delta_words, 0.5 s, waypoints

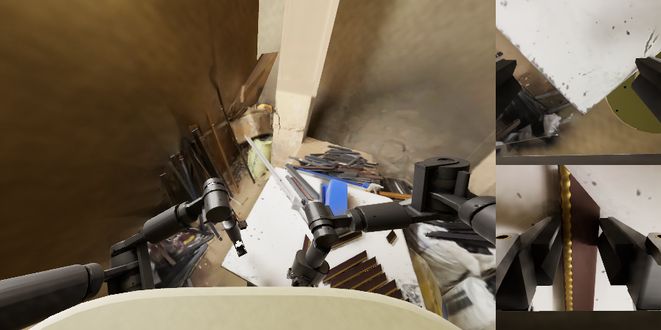R 198 726 217, 0 100 0, -90 0 43, 27. L -34 645 337, 16 98 7, 40 0 -92, 78. Base. Camera 840, 0 60 80, 100 -1 0

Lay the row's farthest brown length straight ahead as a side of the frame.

R right 1 down 6 cw 1 open 11 L tipaway 0 B500500500
